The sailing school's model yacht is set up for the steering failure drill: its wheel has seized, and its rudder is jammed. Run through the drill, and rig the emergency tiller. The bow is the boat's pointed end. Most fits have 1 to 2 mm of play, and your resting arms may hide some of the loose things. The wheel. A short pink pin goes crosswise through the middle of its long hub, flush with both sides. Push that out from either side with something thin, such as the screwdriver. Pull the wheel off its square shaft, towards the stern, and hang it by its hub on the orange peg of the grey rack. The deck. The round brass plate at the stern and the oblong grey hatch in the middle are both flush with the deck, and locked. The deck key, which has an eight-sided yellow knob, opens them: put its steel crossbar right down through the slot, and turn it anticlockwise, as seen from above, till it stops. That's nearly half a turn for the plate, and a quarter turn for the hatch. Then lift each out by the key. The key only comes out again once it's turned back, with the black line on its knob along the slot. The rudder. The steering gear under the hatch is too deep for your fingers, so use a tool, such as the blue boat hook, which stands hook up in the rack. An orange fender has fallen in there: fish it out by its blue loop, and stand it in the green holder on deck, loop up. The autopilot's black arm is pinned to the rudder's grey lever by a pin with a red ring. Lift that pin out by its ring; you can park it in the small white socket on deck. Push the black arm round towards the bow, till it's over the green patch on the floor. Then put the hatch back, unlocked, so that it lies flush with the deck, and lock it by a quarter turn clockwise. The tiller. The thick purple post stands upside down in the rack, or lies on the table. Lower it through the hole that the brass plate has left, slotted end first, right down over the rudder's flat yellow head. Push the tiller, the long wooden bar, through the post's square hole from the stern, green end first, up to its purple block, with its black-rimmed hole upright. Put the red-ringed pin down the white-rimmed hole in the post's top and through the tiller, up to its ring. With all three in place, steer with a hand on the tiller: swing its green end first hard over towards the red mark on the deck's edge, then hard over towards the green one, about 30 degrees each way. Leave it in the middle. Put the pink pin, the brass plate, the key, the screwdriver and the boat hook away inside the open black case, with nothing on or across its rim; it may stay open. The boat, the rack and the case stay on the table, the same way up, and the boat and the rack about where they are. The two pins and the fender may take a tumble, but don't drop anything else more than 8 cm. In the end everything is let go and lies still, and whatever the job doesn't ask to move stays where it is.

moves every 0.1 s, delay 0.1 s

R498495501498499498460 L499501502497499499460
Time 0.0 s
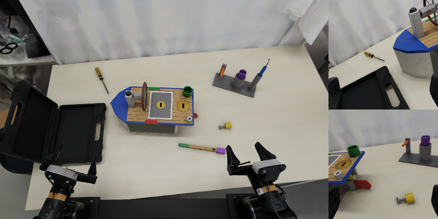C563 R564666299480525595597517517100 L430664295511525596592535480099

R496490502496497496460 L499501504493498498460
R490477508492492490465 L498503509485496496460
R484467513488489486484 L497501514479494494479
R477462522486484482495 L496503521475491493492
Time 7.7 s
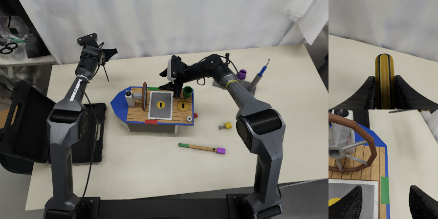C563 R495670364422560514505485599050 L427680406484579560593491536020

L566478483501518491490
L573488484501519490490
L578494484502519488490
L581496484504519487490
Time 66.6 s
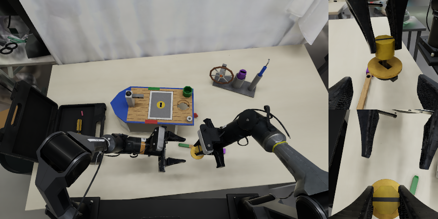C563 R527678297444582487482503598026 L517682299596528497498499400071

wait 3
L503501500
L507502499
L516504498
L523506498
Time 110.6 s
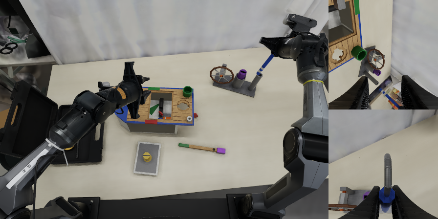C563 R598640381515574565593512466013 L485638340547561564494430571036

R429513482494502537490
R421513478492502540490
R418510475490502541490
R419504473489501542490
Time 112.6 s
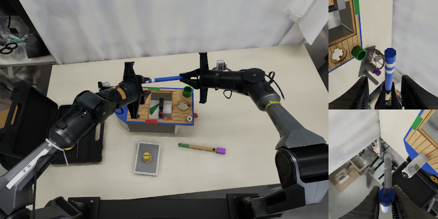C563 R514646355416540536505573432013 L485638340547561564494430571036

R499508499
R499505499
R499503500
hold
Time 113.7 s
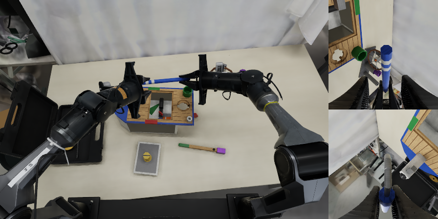C563 R514648355416541535505571430013 L486640341547561564494430571036

L513513519
L514511519
L511507515
L509504512
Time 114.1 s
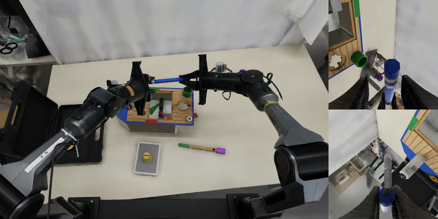C563 R514648355416541535505571430013 L489646346546562564494431572036

L506500508
L504497505
L503495503
L502495502
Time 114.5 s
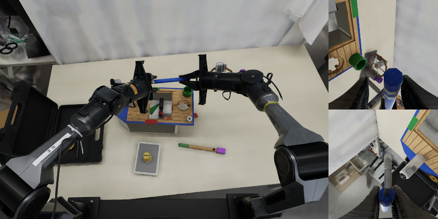C563 R514648355416541535505571430013 L490648348546562564494431572036

L502495502
L501496501
L501498500
hold
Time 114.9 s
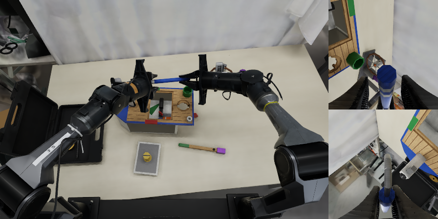C563 R514648355416541535505571430013 L491647349546561564494430571036

L500500500500500499464
L500500500500500499464
L500500500500500500480
L499501500500500500488
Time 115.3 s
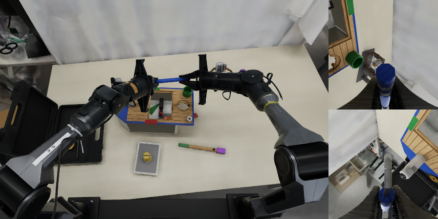C563 R514648355416541536505571430013 L491646349547561564494430571013

L499500500500500500488
L499500500500500500488
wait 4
R500500500500500500518
R500500500500500500518
R500500500500500500513
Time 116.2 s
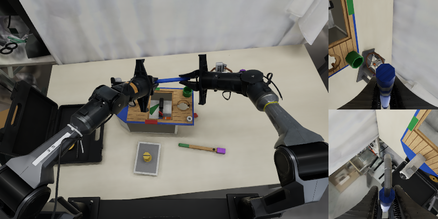C563 R514648355416541536505571430022 L491646349547561564494430571013

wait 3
R506498498
R511495496
R522491490501500499500
R532487486503500497500
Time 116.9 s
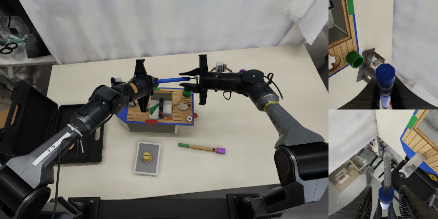C563 R515648354415540535505571430029 L491646349547561564494430571013

R536493484512496491515 L500500499502502505490
R535501484521491484515 L501499498503505509490
R532512485532485477507 L501498494507512521490
R529518487538482472500 L502496492510518531490
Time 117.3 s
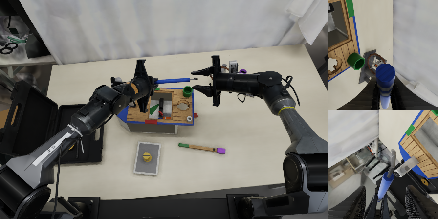C563 R525645351417542537514580442043 L491646349546562564500428570013

R528522487541479469500 L502496490513523539490
R527522487542477467500 L501497490514524543490
R528522486542476466500 L500498490514525544490
R528522486542475466500 L500498491514525544490
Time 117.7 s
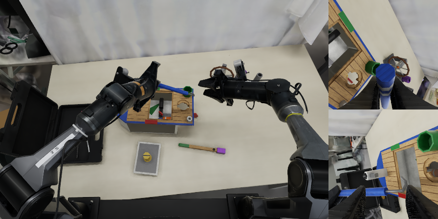C563 R533651346421549537549587489043 L492644345535570562546430554013

R528523486541474466500 L499497492514525544490
R528523486540473466500 L499496492514524544490
R526522485537473467500 L498496492514524544490
R525520485535473469500 L498496492515524544490
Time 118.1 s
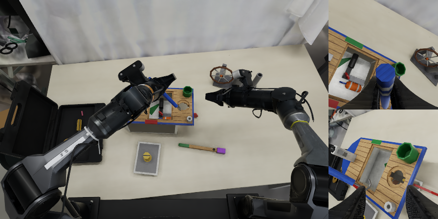C563 R540658342427556538568559543043 L493643342519575564586456526013

R521516487528478474500 L498500494513520538490
R517513490521483479500 L498503496511516531490
R512508494513490487500 L498509498506509520490
R509505496507496492500 L496516500503504512490
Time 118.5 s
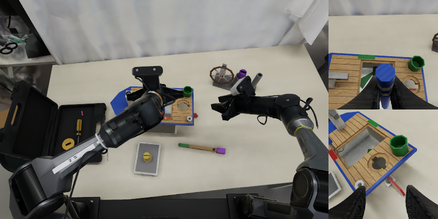C563 R545663337431562538562523575043 L494642340507571570600493498013

R507503497503499496500 L496516501501501507490
R506502498501501497500 L498513501500500504490
R505501498 L500507501
R505501499 L500503501
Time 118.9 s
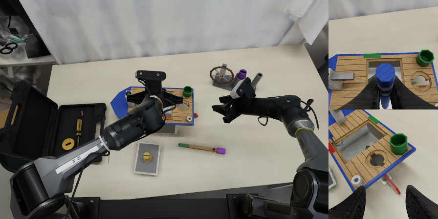C563 R546664337432562539562520576043 L493646339504571570600498496013

R505502499 L500503501
R504502499 L500502501
R503501499 L500502501
L500502501
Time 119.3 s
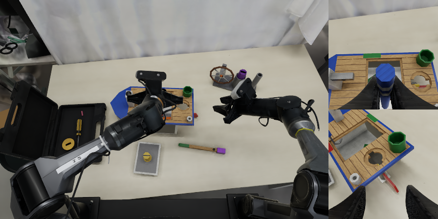C563 R547664337433563539562518576043 L493646339504571570600498496013

hold
hold
hold
hold
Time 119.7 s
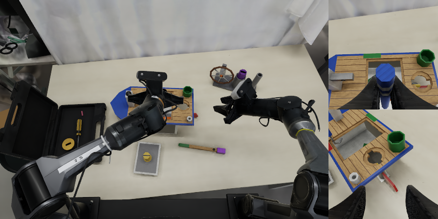C563 R547664337434563540563518576043 L493647340503571570600499496013

L498503501
L498507503500499500490
L498517505
L500525507501500500490
L502532505
L502535504
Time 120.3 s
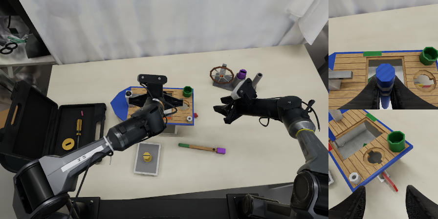C563 R547664337434563540563518576043 L493654340502571570600500497013

L502536501
L502537499
L501536498
L501534498
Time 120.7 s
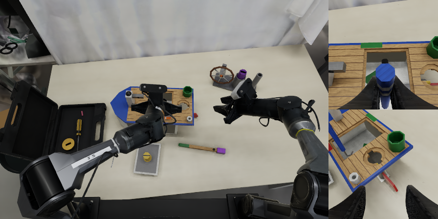C563 R547664337434563540563518576043 L493665340502571571600500498013

L502528498
L502524499
L502516499
L501511500
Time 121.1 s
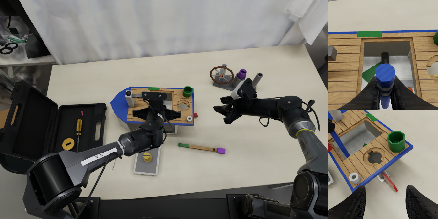C563 R547664337434563540563518576043 L493674340502570571600500498013

L501506499
L500503499
L500502499
L500502499
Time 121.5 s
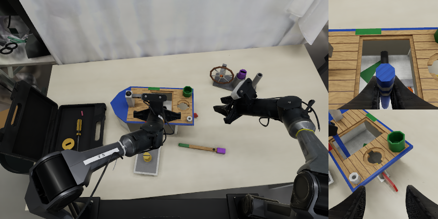C563 R547664337434563540563518576043 L493675340502570571600499498013

L499502501
L499502503
L499502506
L499501508
L499499510
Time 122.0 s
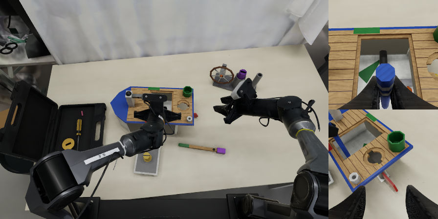C563 R547664337434563540563518576043 L493676340503570571600499497013

L500496512
L501494511
L502494509
L502494507
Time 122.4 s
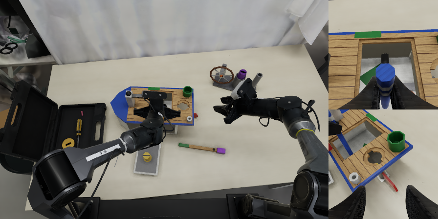C563 R547664337434563540563518576043 L493676343502570571600500497013

L501494507
L500495506
L500496505
L500497504
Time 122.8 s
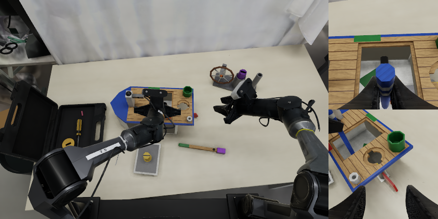C563 R547664337434563540563518576043 L493675344502570571600500496013

L500497504
L500496504
L500496503
L501497502
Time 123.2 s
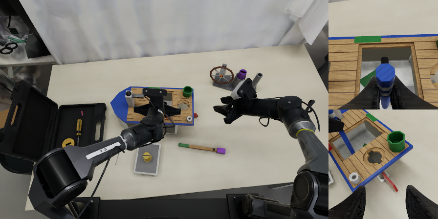C563 R547664337434563540563518576043 L493675345502570571600500497013

hold
hold
hold
hold
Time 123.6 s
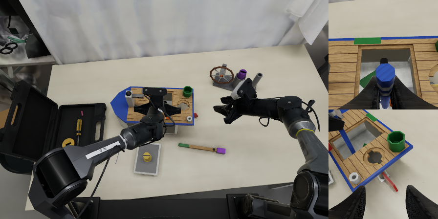C563 R547664337434563540563518576043 L493674345503570571600499497013

hold
L500498500
L500496500
L499493500
L499490500
L498486500
L498482500
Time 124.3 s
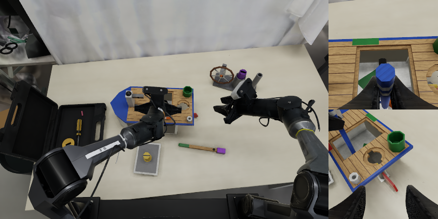C563 R547664337434563540563518576043 L494674345504571570600499496013

L497476499
L495471499
L495463499
L495456499
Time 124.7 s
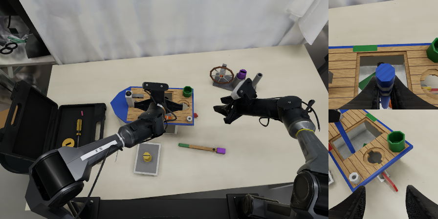C563 R547664337434563540563518576043 L495667345505571571600498495013

L494453498
L494452497
L493453496
L493453495501499500490
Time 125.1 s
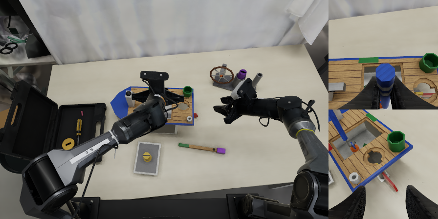C563 R547664337434563540563518576043 L494652346504571571600499496013

L493453493503499498490
L492453491504500497490
L491454490505500497490
L492454489505500497490
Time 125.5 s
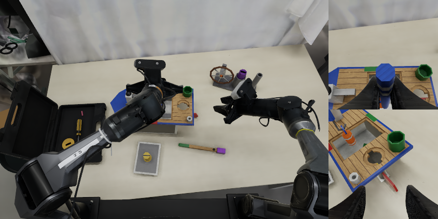C563 R547664337434563540563518576043 L493638345505568573600497497013

L498461493504502497490
L504468498503505498490
L513478503502508499490
L519484507502511501490
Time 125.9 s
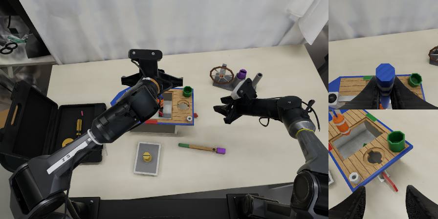C563 R547664337434563540563518576043 L494625344510564576600493493013

L525491512501512502490
L530495515501514502490
L535495518502516502490
L537495519502518502490
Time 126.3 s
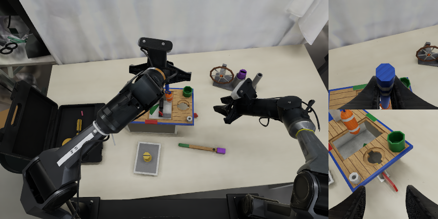C563 R547664337434563540563518576043 L501622348519564574598495480013

L538495519503519501490
L538496518504519501490
L533497515504518501490
L528497512505516501490
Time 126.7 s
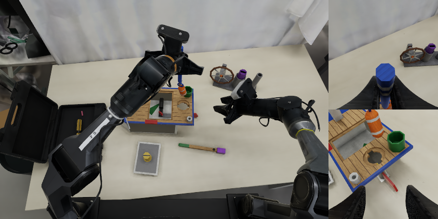C563 R547664337434563540563518576043 L513622356533563570592497460013

L520498508504512500490
L514497505503508500490
L509497502502505499490
L504496501502503499490
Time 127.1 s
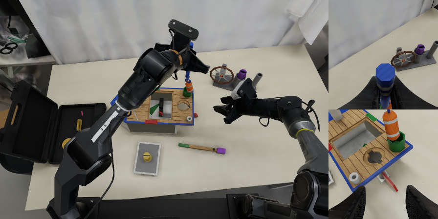C563 R547664337434563540563518576043 L520622359541561567586499448013

L501497500
L501497500
L501498499
L501498499
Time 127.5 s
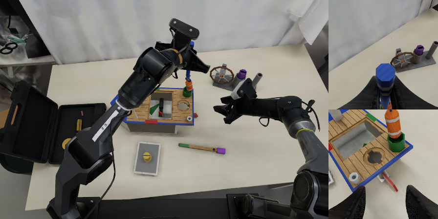C563 R547664337434563540563518576043 L520622360542561567585500447013

L501498499
L500496498
L499496498
L499497499
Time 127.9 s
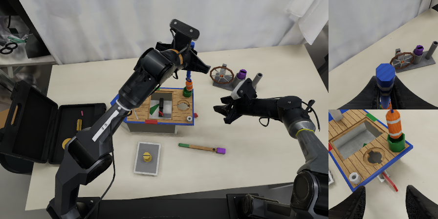C563 R547664337434563540563518576043 L520622360542561567585500447013

hold
hold
hold
hold
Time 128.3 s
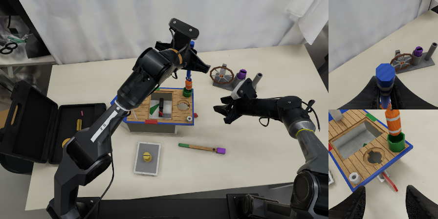C563 R547664337434563540563518576043 L520621359543560568585500447013

hold
hold
hold
hold
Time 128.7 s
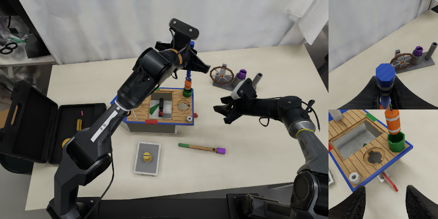C563 R547664337434563540563518576043 L520621359543560568585500447013

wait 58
L500501500
L501503500
L501505500
L500503500
L500501500
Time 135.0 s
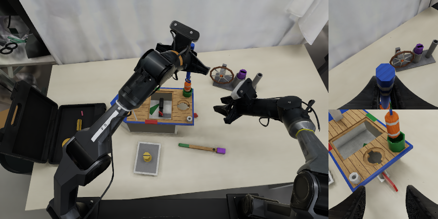C563 R547664337434563540563518576043 L521625359542561567584500446013

L500498499
L500496499
L500496499
L500496500
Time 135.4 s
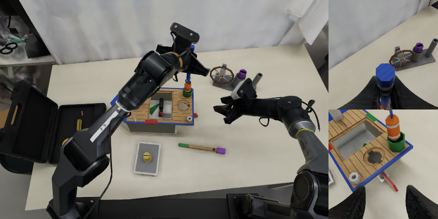C563 R547664337434563540563518576043 L521625359543561567584500446013

L500497500
L500497499
L500501499
L500503500
L500506500
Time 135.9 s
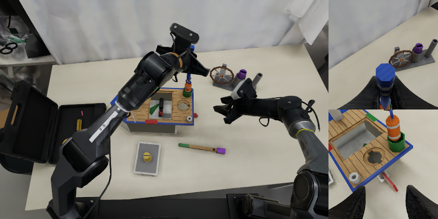C563 R547664337434563540563518576043 L521626359543561567584499446013

L500507500
L501508500
L501509501
L502509500
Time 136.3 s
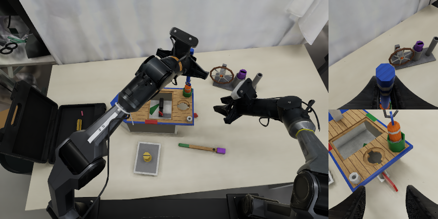C563 R547664337434563540563518576043 L521630359543561567584499446013

L502509500
L502508500
L501508500
L501505500
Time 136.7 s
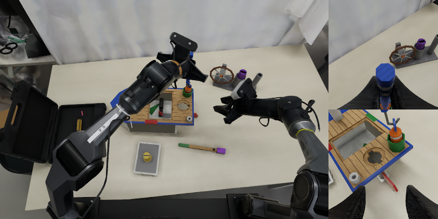C563 R547664337434563540563518576043 L521633360543561567585499447013

L501503500
hold
hold
hold
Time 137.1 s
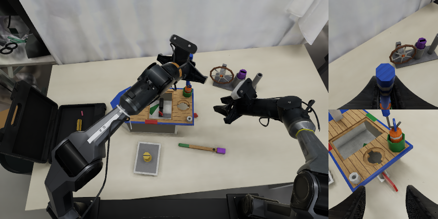C563 R547664337434563540563518576043 L521635360543561567585499447013

L501498499
L501499499
hold
hold
